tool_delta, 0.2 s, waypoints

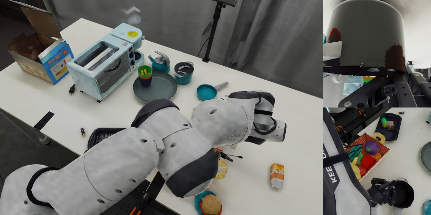R 189 784 529, -70 50 51, -58 0 -81, 8. Camera 871, 0 80 60, 100 0 0

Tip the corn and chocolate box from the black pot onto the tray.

R500500500500500500495
